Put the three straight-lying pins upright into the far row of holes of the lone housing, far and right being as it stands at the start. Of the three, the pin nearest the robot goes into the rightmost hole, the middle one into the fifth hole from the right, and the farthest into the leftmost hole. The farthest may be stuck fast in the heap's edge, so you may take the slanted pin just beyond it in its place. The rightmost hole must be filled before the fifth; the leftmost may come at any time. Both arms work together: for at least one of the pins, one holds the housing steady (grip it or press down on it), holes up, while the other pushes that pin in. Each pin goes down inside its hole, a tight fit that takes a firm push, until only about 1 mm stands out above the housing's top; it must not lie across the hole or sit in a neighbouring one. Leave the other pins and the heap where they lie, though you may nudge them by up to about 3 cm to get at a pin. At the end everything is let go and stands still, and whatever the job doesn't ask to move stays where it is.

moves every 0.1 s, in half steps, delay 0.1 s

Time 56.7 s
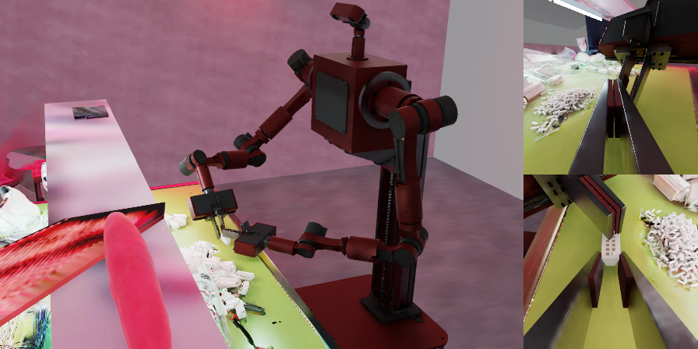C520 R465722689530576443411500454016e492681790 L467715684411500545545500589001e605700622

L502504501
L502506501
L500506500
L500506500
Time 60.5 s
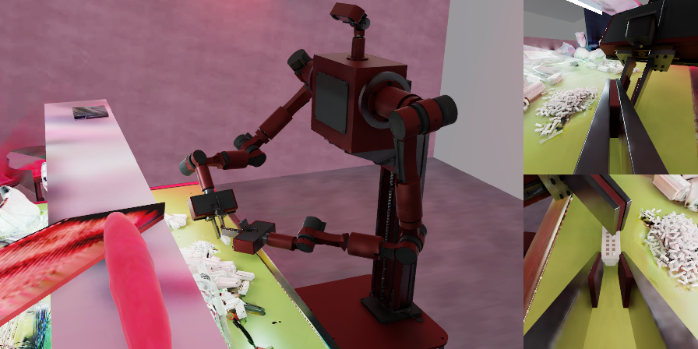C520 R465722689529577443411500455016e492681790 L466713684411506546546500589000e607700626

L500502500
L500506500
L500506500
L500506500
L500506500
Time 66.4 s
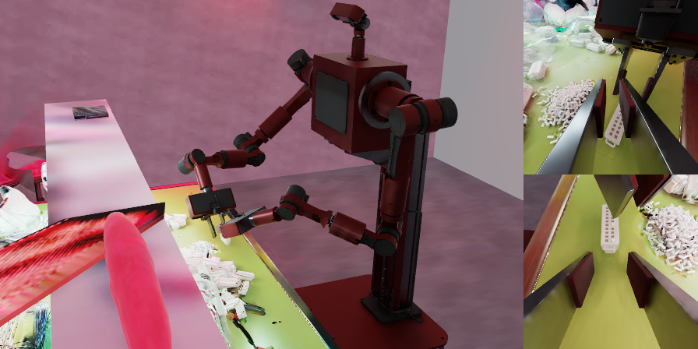C520 R463722693529577443411500455035e491681793 L462711685430548553560500580014e589698636

R491498518 L480494503487506483500
R491496518 L479494505486508485500
R487496523 L477498505483510481500
R489498519 L478496503486506485500
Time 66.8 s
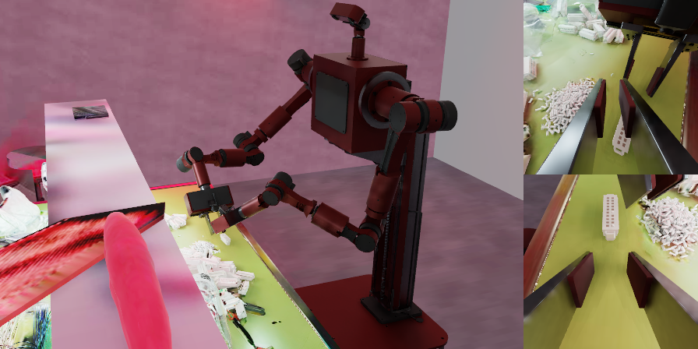C520 R460721698529577443411500455035e490682796 L458711685441564550565500576014e574693635

R491496520 L478496503485506484500
R487494523 L475500504481508481500
R489496519 L477498505486508486500
R491496518 L477500505484508486500
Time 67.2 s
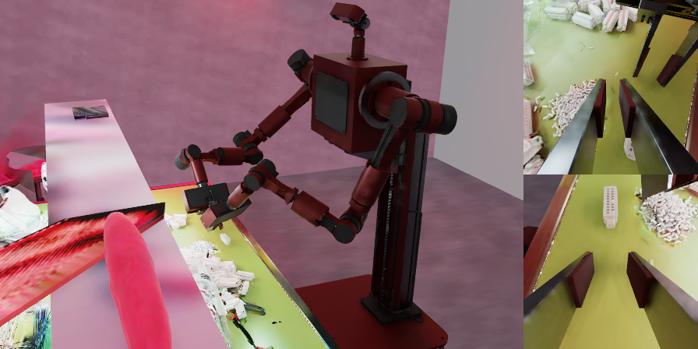C520 R458720702529577443411500455035e489681799 L454711686452576545568500573014e559685635

R488494521 L475504504481508481500
R489494519 L478498503486506486500
R489494517 L482500502485506488500
R489494517 L483506505484506486500
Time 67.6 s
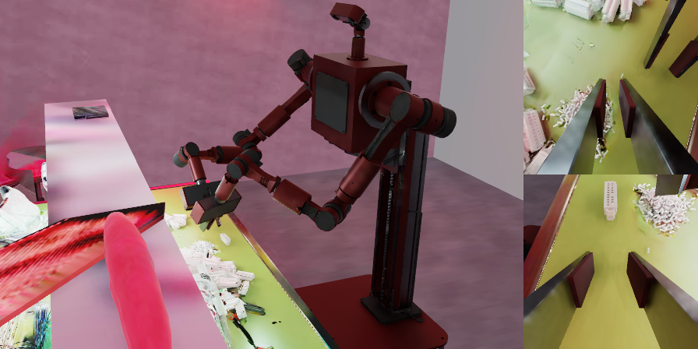C520 R456719706530577443411501455035e488681802 L450713686465586537572500569014e546676637

R491494518 L482502504486506486500
R493496513 L487500502491504490500
R496498505 L489502502488504492500
R500500500 L489506502485504488500
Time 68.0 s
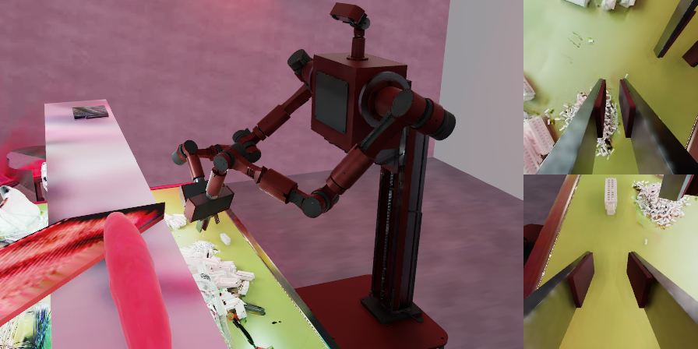C520 R455718709530577443411501455035e488681803 L447714687475592529574499567014e537667639

L487504502487504489500
L489504502488506492500
L493500502493504495500
L493502502493502495500
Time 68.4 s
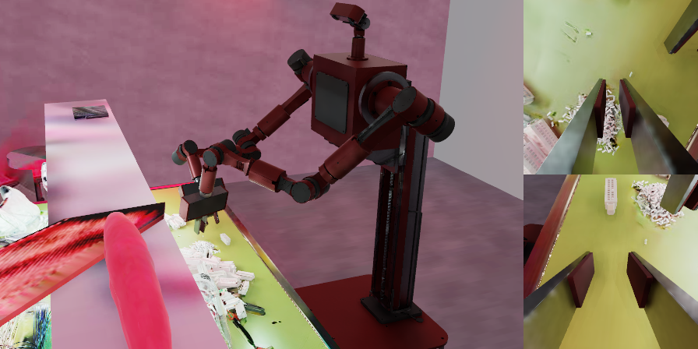C520 R455718709530577443411501455035e488681803 L445715687482596522576500565014e530658643

L493506502490504492500
L493504502490504492500
L494504500491502495500
L494504500493504495500
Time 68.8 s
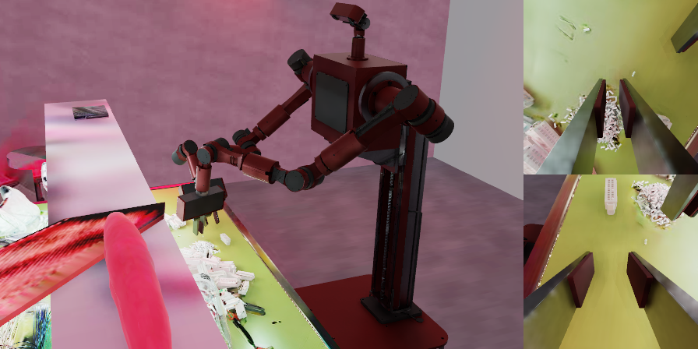C520 R455718709530577443411501454035e488681803 L445717687488598515578500563014e526651646

L493502502493504495500
L496500501495502496500
L497502501
L497504501498500499500
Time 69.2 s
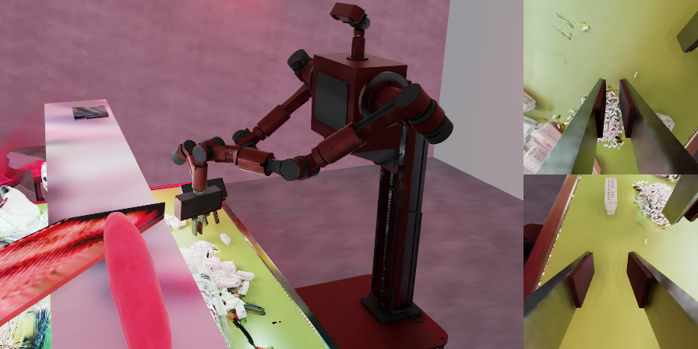C520 R455718709530577443411501454035e488681803 L444717687491599512579500561014e523645649

L498506499
L498504499498500499500
L498504499497502497500e492480510
L497504501
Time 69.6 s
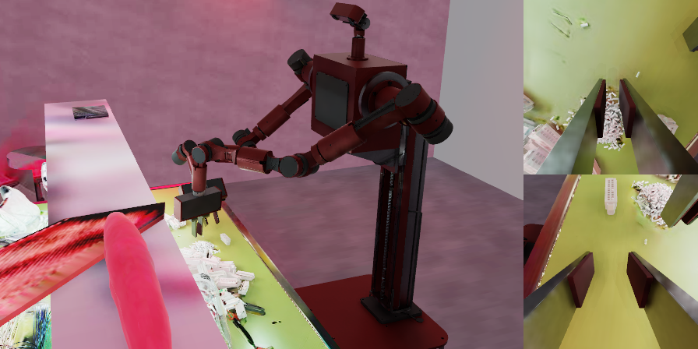C520 R455718709530577443411501454035e488681803 L444719687493599510579500561014e522642650

L497504501
L497504501498500499500
L498506499
L497504501498502499500
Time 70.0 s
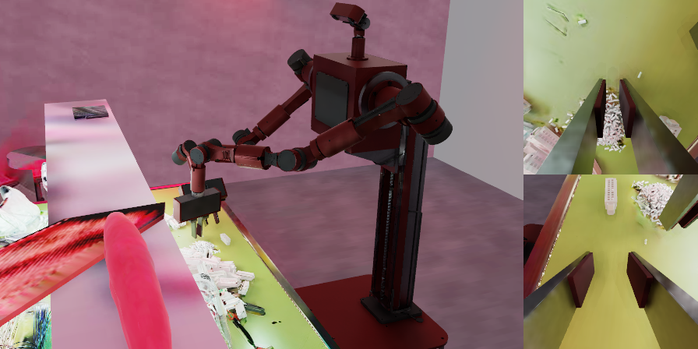C520 R455718709530577443411501454035e488681803 L443719687493599509579500561014e521639652

Le495480509
hold
hold
hold
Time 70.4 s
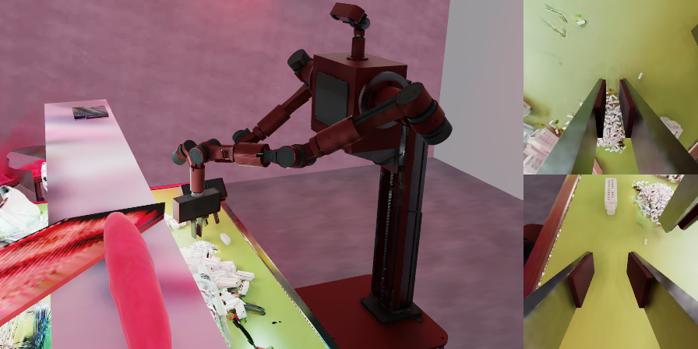C520 R455718709530577443411501454035e488681803 L443720687494599509580500560014e520637653

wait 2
L501506498
L500510500
L498508499e497486508
L498508499
L500506500
